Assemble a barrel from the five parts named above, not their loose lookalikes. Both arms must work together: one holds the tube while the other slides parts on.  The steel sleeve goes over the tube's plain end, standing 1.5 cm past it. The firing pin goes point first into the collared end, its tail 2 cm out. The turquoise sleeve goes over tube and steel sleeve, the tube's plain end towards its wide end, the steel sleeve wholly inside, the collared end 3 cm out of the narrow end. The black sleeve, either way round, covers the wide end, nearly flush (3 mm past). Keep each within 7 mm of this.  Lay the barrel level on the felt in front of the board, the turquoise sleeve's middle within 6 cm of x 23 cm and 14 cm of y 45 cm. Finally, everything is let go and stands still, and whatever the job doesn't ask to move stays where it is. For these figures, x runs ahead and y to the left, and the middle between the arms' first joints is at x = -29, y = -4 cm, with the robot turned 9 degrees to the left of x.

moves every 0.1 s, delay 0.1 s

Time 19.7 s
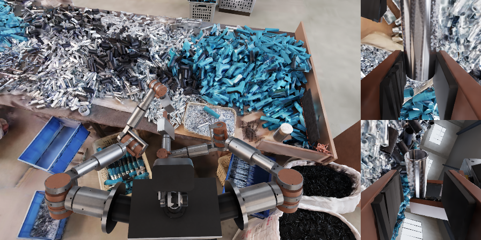C560 R481770421498500600464407500032e554743357 L489769429532594512463500593021e432739362

R502501515
R502500510
R501499505500500500468
R500499502500500500468e504508498
R500500500500500500479e504509497
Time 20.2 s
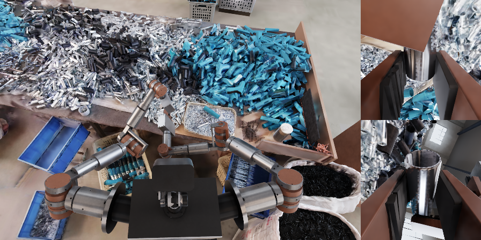C560 R481770427499501600463407500022e555744357 L489769429532594513463500593021e432739362

R501502500500500501479
R500501500500500501479
hold
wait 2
L500500500500500500540
L500500500500500500540
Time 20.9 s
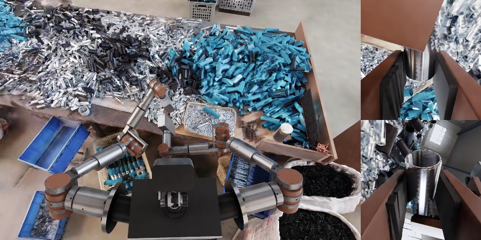C560 R481770427499500600464407500022e556746357 L489769429532594513463500593031e431739362

L500500500500500500540
L500500500500500500515
hold
hold
hold
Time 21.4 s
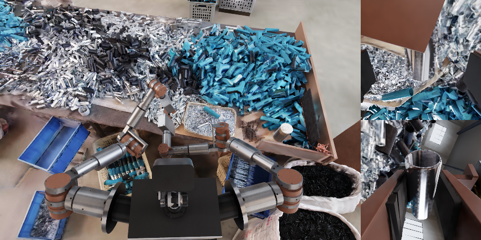C560 R481770427499500600464407500022e556746357 L489769429532594513463500593071e431739363

hold
L499498500
L499496500
L497489501501501501500
L494483502501502502500
R500500492e505509497 L494483514504506504500
R500500484499499500490e507512496 L495487525506511506500
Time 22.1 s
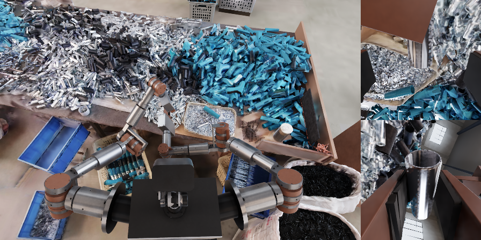C560 R481770426498500600464407500022e557747357 L488764431529595513468497595071e431734365

R500501467497497499490 L492494527509518511500e487467519
R500500452496496498490 L490499528512523515500e487468517
R497496444492491496490 L485505525514527518500
R496492441488488494490 L484507522515530519500
R497487443484484492490e516501509 L485509520515530519500
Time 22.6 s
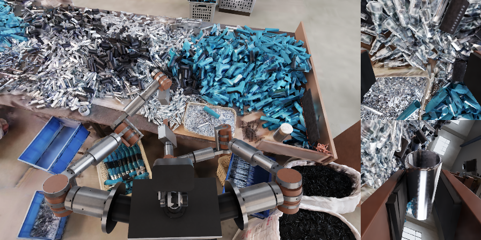C560 R481769401487514598457410507022e561750357 L482764444511596525518473595071e425723372

R495484444482481490490e514498509 L486509519515530519500
R496483444480481491490 L486510520516530519500
R495481443480480491490 L486510520516530519500e475516507
R495480442481480491490 L485511519515531519500e470516507
R495482441481481490490 L485510519515531519500
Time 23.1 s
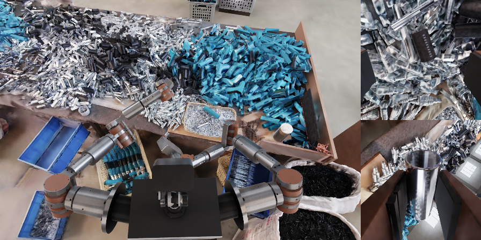C560 R479762373463549579437424517022e564747361 L475768454500588548571467562071e418728374

R495482444481481491490 L484511520516531520500
R494481445481482492490 L485511520515530519500
R496486460486487494490e484481501 L485510519514529519500e469526496
R497490474491491496490e491480505 L485510518514529518500e470529493
R500495490497496498490 L490510511510520512500
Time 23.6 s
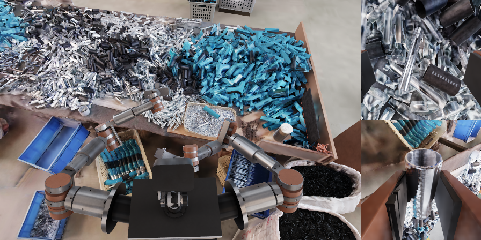C560 R478754345454576545420442516022e556741360 L468773466508570571600493496071e400739374

R499498498 L490506508507512508500
Re501491505 L496502504503506504500
Re501492505 L498501501e502507496
Le504507496
hold
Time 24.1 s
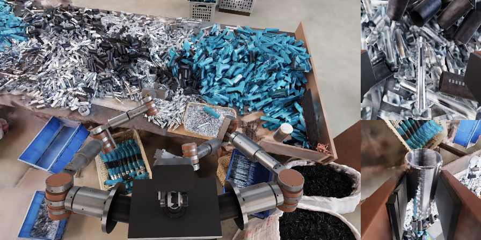C560 R478753345453577544420442516022e555737362 L465774468510566574599501485071e394743373

hold
hold
L500502503500500500460
L500505506499500500460
L502509512498500500480
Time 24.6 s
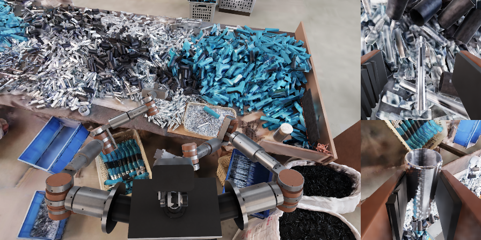C560 R478753345453577544420442516022e555737362 L465777469510567573599501485031e397743373

L503512516497499500500e519500498
L503514518497499500500e523497498
L505516519497499500500
L503514517497499500500
L504513514
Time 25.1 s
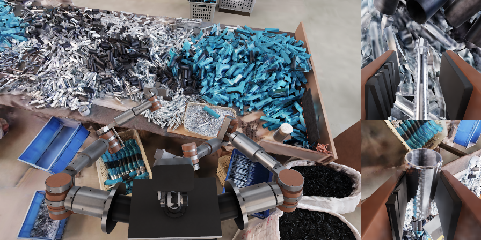C560 R478753345453577544420442516022e555737362 L466784477509571570599501486031e404741373

L502513510
L501513506499500501500
L501513504
L501511503
L500508502
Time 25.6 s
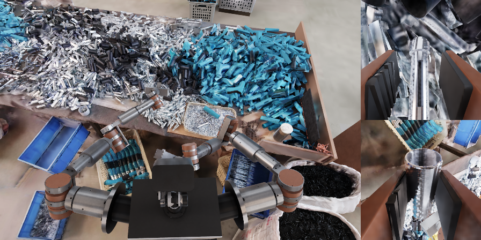C560 R478753345453577544420442516022e555737362 L467791482509572569599501486031e410738373

L500505501
L500502501
hold
hold
hold
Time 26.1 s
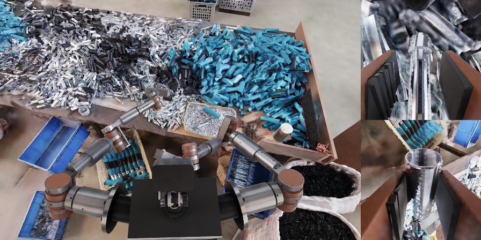C560 R478753345453577544420442516022e555737362 L467793482509572569599501486031e411738372

L500501500501500500492
L501502500501500499492
L500503501501500499500
Re502486507 L500504501502500500500
Re503483509 L500503501
L500503500501500500500
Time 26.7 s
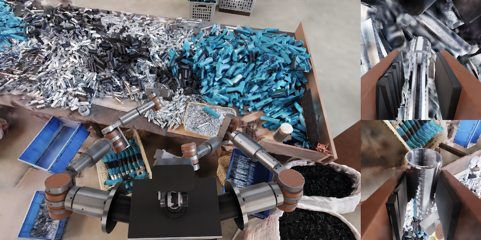C560 R478753345453577544420442516022e556735363 L468793483510570571599500486023e410739372

L500501500501499500476
L500501500500500500476
L500500500500500500483
L499500500500500500483
L500501500500500500483
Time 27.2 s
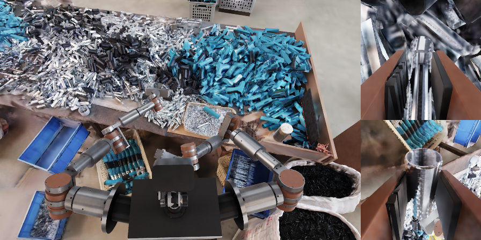C560 R478753345453577544420442516022e556732364 L468793483510569572599500486017e410740372

L500499499
L500496499
Re502489505 L500488498
Re502486506 L499480497
L501476489499500495490
L503474481498500490490
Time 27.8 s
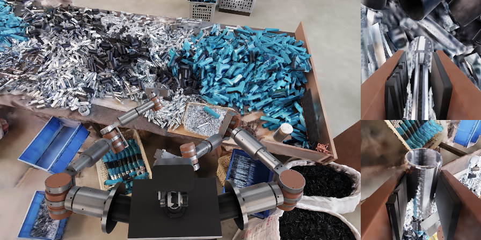C560 R478753345453577544420442516022e557730366 L468788481510570571599499487017e407741372

L505479469497501482490
Re501489504 L508483458496501475490
Re502486505 L506487453494500472490
L508487451494501471490
L508487450494501471490e480548462
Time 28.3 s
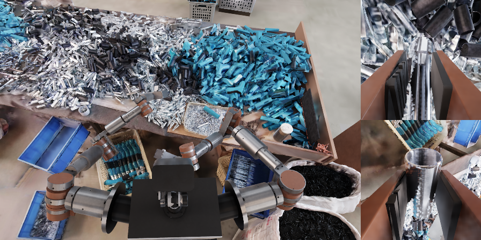C560 R478753345453577544420442516022e557726367 L474775458543562565588454487017e390759362

L508488450494501471490e489548456
Re501490503 L508488452494500471490
Re501488504 L508487450494500471490
L509488450494501471490
L509487449493501471490
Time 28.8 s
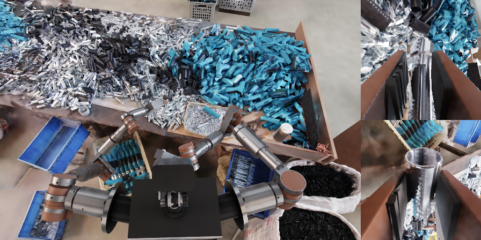C560 R478753345453577544420442516022e558723368 L479767435570539560554416491017e384779341

L508487450493500471490
Re501490503 L508487450494500470490
Re501488503 L508488449494501471490
L509488449493501471490
R501500503 L508487451493501472490
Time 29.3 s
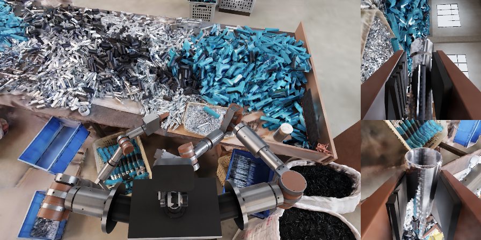C560 R478753345453577544420442516022e559720369 L486757405582497557495400501017e386794308

R501501505 L507490453494501473490
R502501508e506491505 L503494460495501479490
R503500510500501499490e507489506 L500499467496501484490
R503499510 L499499479498501490490
R501500506 L499502487498501495490
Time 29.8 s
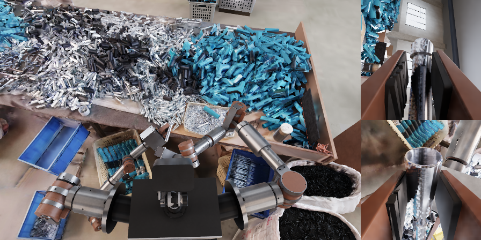C560 R479753349454577545420443517022e561718371 L487753387577472557461409508017e384797288

R500500503 L499501494
L500501498
hold
hold
R499500502499504500490
R498499504497508500490
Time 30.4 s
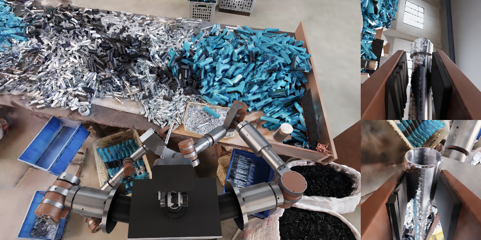C560 R479754350456577545420443519022e561718371 L487753385577470557458409509017e382797287

R496498506495514501490
R495498509494519501490
R496499507495513501490
R497499506497507501490
R501500505499503500490e502493502
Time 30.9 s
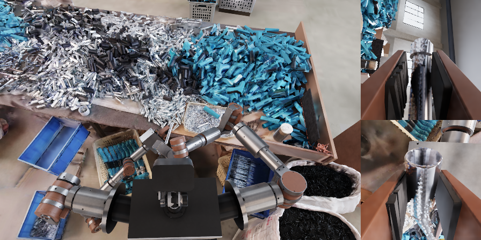C560 R477753354465580548427444540022e556718368 L487753385577470557458409509017e382797287

R503501503e505492504
R504502502
R505503501
R505503501501499500490
R504503501502497500490
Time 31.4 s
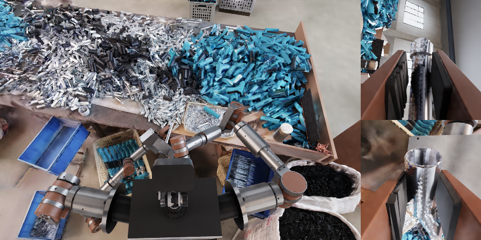C560 R478753355465580549428444541022e558716370 L487753385577470557459409509017e382797287

R504503501506491498490
R503502501510485497490e513487508
R503501504509488498490e513486508
R503500507506492498490
R501499506503496499490
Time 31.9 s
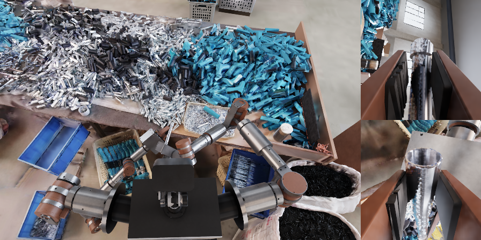C560 R480754356459575551420443519022e563713373 L487754385577471557459410510017e381797287

R501499505
hold
hold
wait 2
R501500504
R502499507
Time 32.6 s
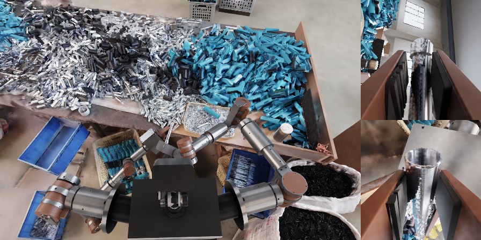C560 R481754358459575551420443518022e565712374 L487754385577471557459409510017e382797287

R504499513
R505499517499501500490
R504499515
R503499511
R502500506
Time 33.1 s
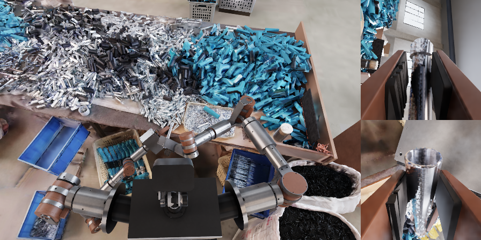C560 R482754365459575551420443519022e570712376 L487754385577471557459409510017e381797287

hold
L501500500500501500514
L501500501501502500512
L503498503505511499508
L507498504509520499500
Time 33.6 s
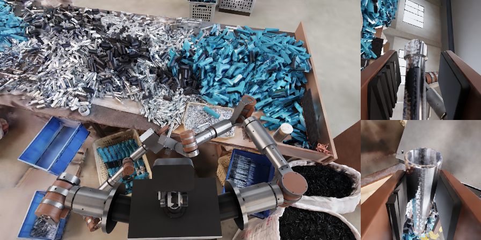C560 R483754365459576551420444519022e571712376 L488753385580467551456411511029e374790301

L508500506513525500500
Re502493501 L508500507515527500500e470414625
Re502493501 L507500506514523501500e504448567
L508499504511519500500
L504499503506510500500
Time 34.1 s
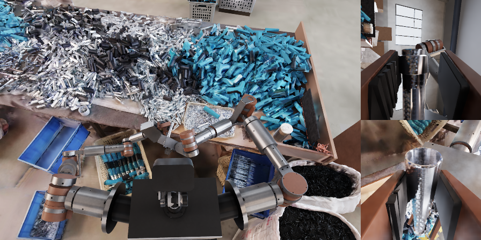C560 R482754365459576551420444519022e571710376 L490752388591459509458410510029e353765350

L502499503503502501500
L501500501500500500471e503513490
L500500501500500500471e504517486
L499500501500500499483
L500500500500500500483
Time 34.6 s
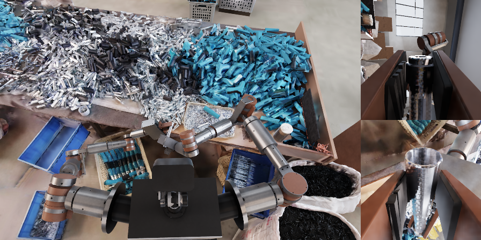C560 R482754365458575551420443519022e571710376 L491752389591459502459409509017e357766351

L500500500500500500483
hold
hold
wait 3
R500500502
R501500503
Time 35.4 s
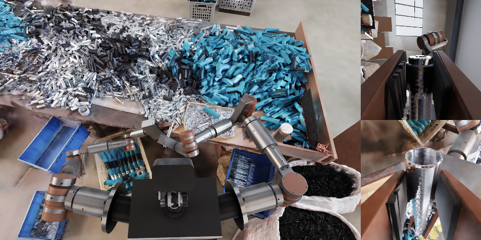C560 R482754365459575551420443519022e571710376 L491752389591459502459409509017e357766351

R501500503
R500500502500500500514
R500500501500500500513
R502498499500500500509
R502496498
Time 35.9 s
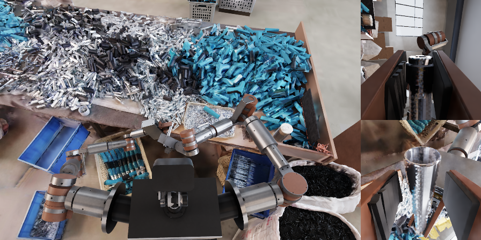C560 R483754366459575551420443519034e573710377 L491752389591459502459409509017e357766351

R508492494499498500500
R513489490499497499500
R525491487497493495516e519486506
R534495485495488493516e531487509
R541509490493485491500
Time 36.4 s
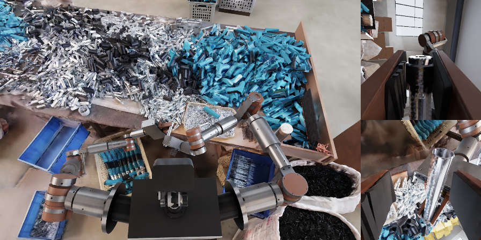C560 R493750360459581542414450512050e581708379 L491752389591459502459409509017e357766351

R543521492491482489500
R540535496491483489500
R536544499492484489500
R534551499492484489500
R531553499492485490500
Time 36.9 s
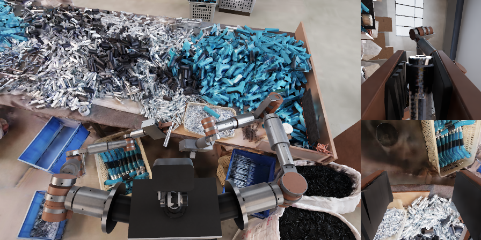C560 R512768358466593517406468487050e603715381 L491752389591459502459409509017e357766351

R531554499492485489500
R531554499492485489500
R531554498491485490500
R531554498491485490500
R531553498492485489500
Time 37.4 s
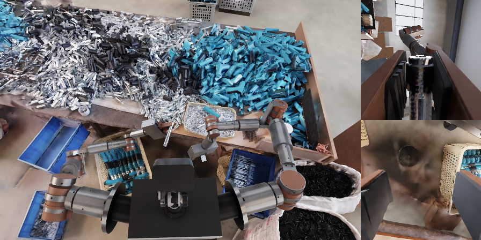C560 R528797357483598495409482462050e615728378 L491752389591459502459409509017e357766351

R530553498492485489500
R534548497493486491500e508526489
R538543495493487491500e512524489
R543535491493489492500
R549530492495490493500
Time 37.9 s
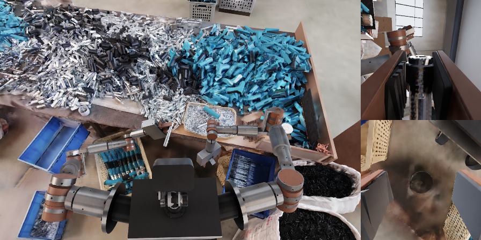C560 R547820356503598481420491441050e622738373 L491752389591459502459409509017e357766351

R554526492496491494500
R555524491496491494500
R556523491496492494500
R555521491496493495500e531505484
R557520491497494496500e535502482
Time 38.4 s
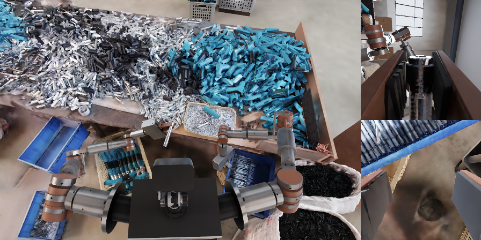C560 R573832352516596476429494429050e635739368 L491752389591459502459409509017e357766351

R555518490497496497500
R550514492498498498500
R544511492
R531507494
R521504496
